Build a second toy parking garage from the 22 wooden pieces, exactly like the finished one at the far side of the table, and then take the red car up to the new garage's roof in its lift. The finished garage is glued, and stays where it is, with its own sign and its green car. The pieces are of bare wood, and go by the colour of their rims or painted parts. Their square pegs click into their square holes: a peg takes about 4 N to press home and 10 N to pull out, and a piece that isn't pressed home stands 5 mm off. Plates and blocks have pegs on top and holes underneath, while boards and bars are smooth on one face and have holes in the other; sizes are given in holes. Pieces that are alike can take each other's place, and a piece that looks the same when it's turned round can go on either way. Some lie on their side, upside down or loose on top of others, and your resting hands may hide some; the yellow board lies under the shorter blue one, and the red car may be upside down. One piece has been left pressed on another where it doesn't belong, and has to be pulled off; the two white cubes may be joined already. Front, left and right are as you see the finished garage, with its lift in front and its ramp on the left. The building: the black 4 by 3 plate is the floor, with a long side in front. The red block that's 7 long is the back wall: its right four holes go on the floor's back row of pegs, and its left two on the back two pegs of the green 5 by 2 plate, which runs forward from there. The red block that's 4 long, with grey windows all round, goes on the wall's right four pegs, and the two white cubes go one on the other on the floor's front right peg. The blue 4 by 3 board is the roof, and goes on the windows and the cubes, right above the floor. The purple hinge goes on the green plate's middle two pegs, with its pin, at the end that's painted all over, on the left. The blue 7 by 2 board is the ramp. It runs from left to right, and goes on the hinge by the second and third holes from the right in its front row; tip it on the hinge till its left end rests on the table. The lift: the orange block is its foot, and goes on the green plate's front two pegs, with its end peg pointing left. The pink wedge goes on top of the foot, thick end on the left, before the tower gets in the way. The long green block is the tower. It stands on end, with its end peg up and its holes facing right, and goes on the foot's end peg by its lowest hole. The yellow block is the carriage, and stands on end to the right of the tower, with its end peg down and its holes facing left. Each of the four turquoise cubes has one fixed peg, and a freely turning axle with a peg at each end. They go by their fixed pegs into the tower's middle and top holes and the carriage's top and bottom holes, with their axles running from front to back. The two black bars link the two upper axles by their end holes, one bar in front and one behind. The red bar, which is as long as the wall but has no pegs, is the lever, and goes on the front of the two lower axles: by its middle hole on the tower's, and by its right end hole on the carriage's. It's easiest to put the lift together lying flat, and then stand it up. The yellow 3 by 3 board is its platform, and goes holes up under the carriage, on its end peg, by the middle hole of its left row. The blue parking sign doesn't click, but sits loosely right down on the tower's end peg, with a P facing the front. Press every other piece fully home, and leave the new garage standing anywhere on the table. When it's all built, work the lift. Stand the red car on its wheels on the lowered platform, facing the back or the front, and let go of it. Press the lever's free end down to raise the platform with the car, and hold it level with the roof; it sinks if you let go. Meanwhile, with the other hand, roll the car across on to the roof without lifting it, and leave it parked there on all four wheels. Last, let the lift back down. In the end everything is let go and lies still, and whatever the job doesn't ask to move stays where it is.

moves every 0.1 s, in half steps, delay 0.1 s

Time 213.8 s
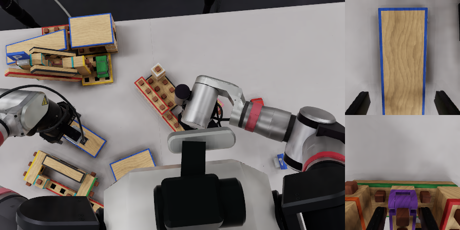C581 R516797296500600500425500434044e574717272 L421801286522597487447500415083e399693250

R500444504 L503518494
R500452504 L498508496498500500460
R500468504 L498504498498500500460
R500484502 L500502500500500500460
R500494504 L500500500500500500460
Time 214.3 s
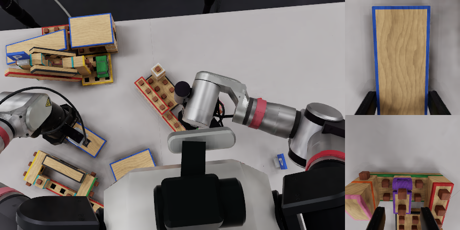C581 R516788296500600500425500434044e576715273 L422804285522596486447500416063e401696251

L500500500500500500460
L500500500500500500460
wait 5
R512486501 L500494500
R522472502 L500486500
R550454507 L508464501
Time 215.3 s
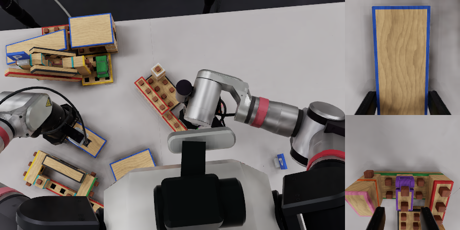C581 R518785296500600500425500434044e579713274 L422804286522596486447500416063e400695250

R573442510 L518448500500502502490
R599444515 L542432500502506500490
R611450514 L562422501500508500490
R623456517 L588430501500510500490
R623458517 L602440503500510500490
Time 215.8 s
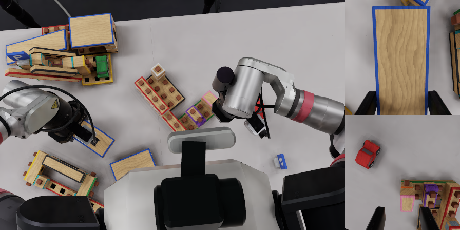C581 R541771300500600500425500434044e599703272 L433788286521597485444499417063e396687251

R623462517 L617458500500512498490
R623466517 L625472501502512498490
R615482514 L631478500500512500490
R605498513 L629478502500512500490e564546545
R574512508 L629478502500512498490e574542546
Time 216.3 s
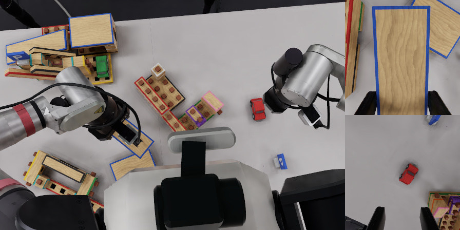C581 R572764305500600500425500434044e619685264 L464779286519597484437499422063e405692261

R548516505 L629478502500510498490
R520512500 L626480503500512500490
R506504499 L626480503500512500490
L624488503500510500490
L622496503500510500490e611496550
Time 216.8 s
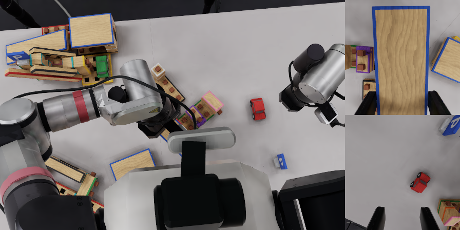C581 R581766306500600500425500434044e622681261 L498774286519596481430500429063e428700273

L610518502500510500490e611492538
L598536504502510502490
L570548499500506502490
L550548501
L520536502
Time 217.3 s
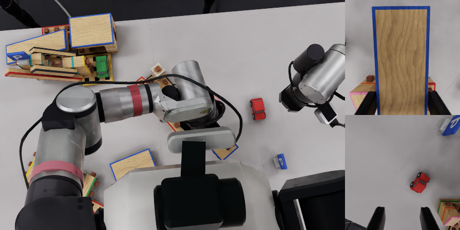C581 R581766306500600500425500434044e622681261 L522780286518596480425500434063e452701278

L506520499
L500508500e505492507
Le503490508
hold
L496502502
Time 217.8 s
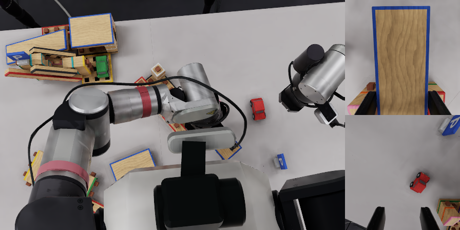C581 R581766306500600500425500434044e622681261 L525785286517596480425500434063e457702278

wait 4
L491502491500502500490
L484504480
L486512480
L494516485
L497514494
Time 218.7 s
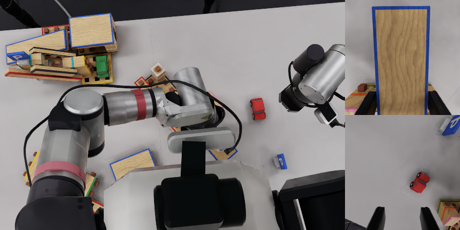C581 R581766306500600500425500434044e622681261 L522787284517596480425500434063e455702277

L498510498
L502506498
L502506498
L500504498
L500502496
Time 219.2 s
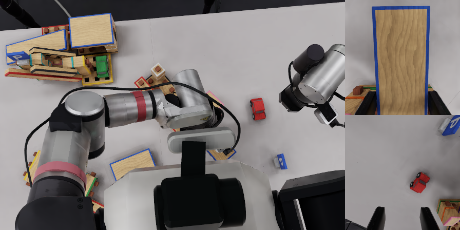C581 R581766306500600500425500434044e622681261 L522789284517597480425500434063e455703277

L502502498
Le503492506
Le501492508
hold
hold
hold
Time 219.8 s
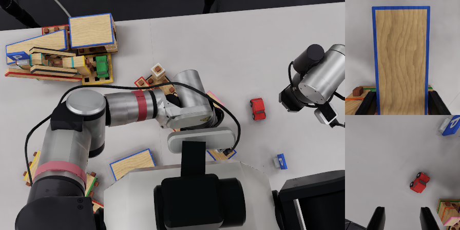C581 R581766306500600500425500434044e622681261 L522789283517597480424500435063e455703277

L500502498
hold
L500502500
L500502500
L500504500
L500504500
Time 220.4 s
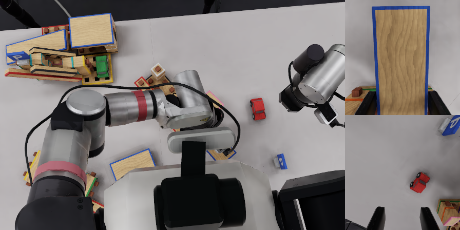C581 R581766306500600500425500434044e622681261 L522790283517596480425500434063e455703277

L500506498
L500508498
L498508498
L498508498
L498506498
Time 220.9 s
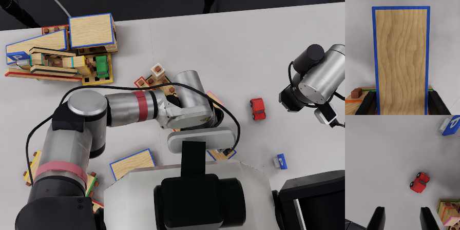C581 R581766306500600500425500434044e622681261 L522791284517596480425500434063e456703277

L498502498
hold
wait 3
L498502498500502500514
L498502498500502500514
L500500500500500500512
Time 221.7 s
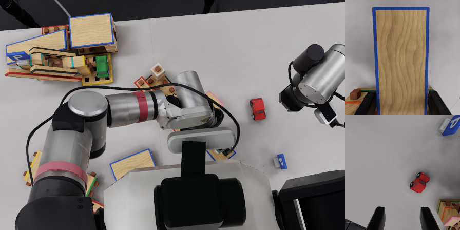C581 R581766306500600500425500434044e622681261 L522791283517596480424500435069e456703277

hold
hold
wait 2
L500492502
L498482504
L491466507
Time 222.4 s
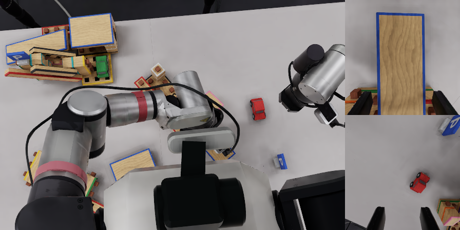C581 R581766306500600500425500434044e622681261 L522790283517596480424500435076e454702277

L485452510
L459448506
L434452499
L402462492
L383466483
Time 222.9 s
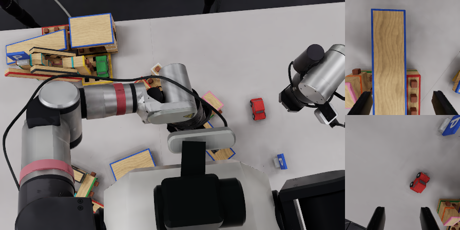C581 R581766306500600500425500434044e622681261 L513780284517597480424500435076e444698281

R484504498 L372472478
R470508495500496500500 L372472478
R435516491500492500489 L372470478
R409522486500492500489 L372470478
R383528483500490502482 L382474479
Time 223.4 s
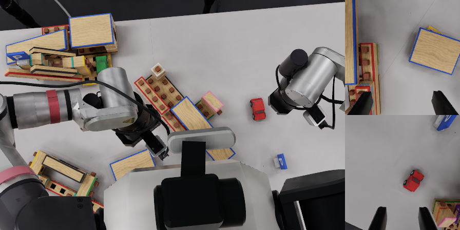C581 R574768304501600500426501432039e619686263 L481771280517597480424500435076e413687273

R377530483500488500487 L389476482
R373532482500486500482 L421482488
R375532483500488500488 L450490493e470480465
R377530481500488500485 L480496496e486498480
R377530481502488500490 L492500495
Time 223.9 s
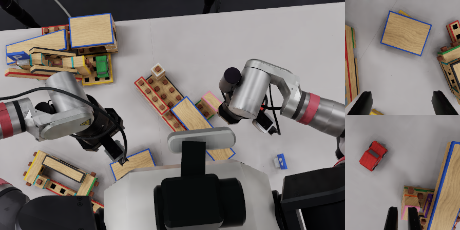C581 R542776299500600500434500425011e600705271 L457766277517597480424500435076e396675261

R395532485502490500500
R413532489500492500500
R448530494
R474528499
R494520501
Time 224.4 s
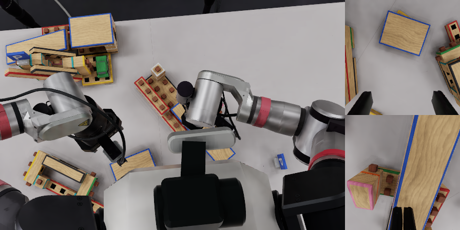C581 R517785295500600500440500420000e578714275 L456766276517596480424500435076e395675260

R498512502
R502506502
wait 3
R500502500
R500504500
R500504500
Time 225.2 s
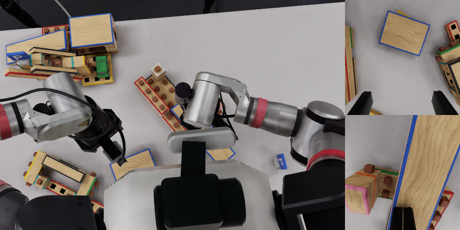C581 R517788295500600500440500420000e577714274 L456766276517596480424500435076e395675260

R500504500
R500504500
hold
R500504500
R502506500
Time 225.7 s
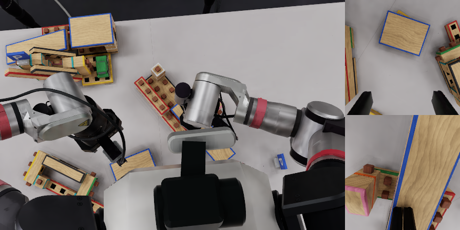C581 R516788295500600500440500420000e577714274 L456766276517596480424500435076e395675260

R502504500
R500504498
R502506498
R502506498
R502506498
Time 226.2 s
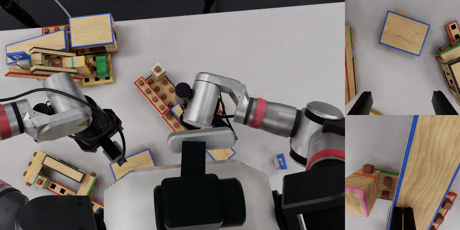C581 R516789296500600501440500420000e577715274 L456766276517596480424500435076e395675260

R502506498
R502506498
R502506498
R502506498
R502504498
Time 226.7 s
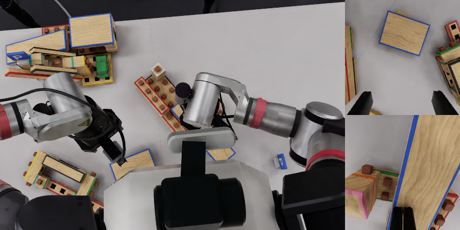C581 R517790296500600500440500420000e576715274 L456766276517596480424500435076e395675260

R500502498
R500504498
R500504498
R500506498
R500506498
R500500500
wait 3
R500492500 L500500496500488502500
R500484500 L499502492500476504500
R496472498502492502500 L498504482499454510493
R494462495502482504500 L497508474499434514493
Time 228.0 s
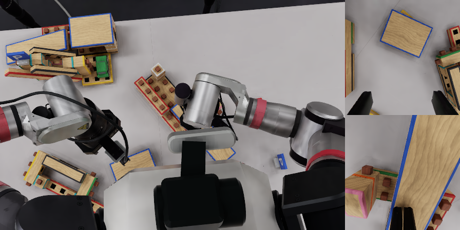C581 R516788295500600500441500419000e577714274 L456766275517597483435498424075e395675258

R488470485501458506500 L496514465499422512484
R482478476505440509500 L496518463501414512487
R475488469507426511500 L496522461501414510481
R474496465507416513500 L496526461499414506487e490538441
R474500465511416513500 L494530459500414504481e491540431
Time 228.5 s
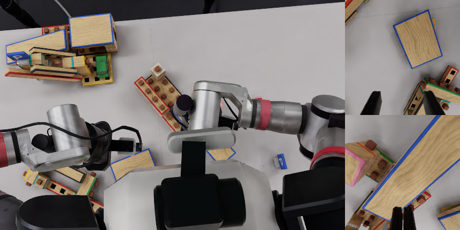C581 R512783289491600502489501401000e580711277 L454770267515599496507495400049e392679249

R474502465513418511500e506494505 L496530459500412502486
R474504465515416512500e502496504 L496530459500412500480
R472506463517416512500 L496530459502412498486
R474510465521416512500 L497532457503412494482
R474512465521418512500 L497532457501412492488
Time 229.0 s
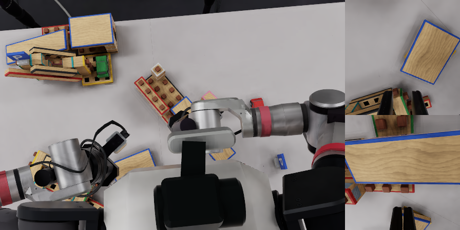C581 R504784279478597503563516424000e581709280 L453778258512599510579496438019e392689230

R476514463523418511500 L496538459501410490484e531538375
R474516465527418511500 L496540461503412488490e550538354
R472518465529420511500e479502504 L492542459501416488500
R474520465531420509500e477504504 L492542463501422488500
R476520465529428509500 L495532473503446490500e594518375
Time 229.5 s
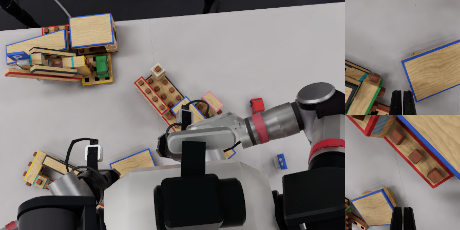C581 R497789269465594504594535495000e577707283 L452788249510597522598487513000e401696201

R477520471527434509500 L494524477501464494500e589512401
R484514480519454506500 L495512487498480498500
R489508489514472503500 L498504496500494500500
R494504497506488501500e501508492 Le518502486
Re505508490 Le515502490
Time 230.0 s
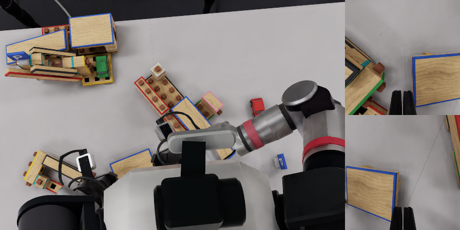C581 R492792263458591504583537542000e572708284 L451791246508596526593484533000e415698184

hold
R502500504
R502500504
hold
hold
hold
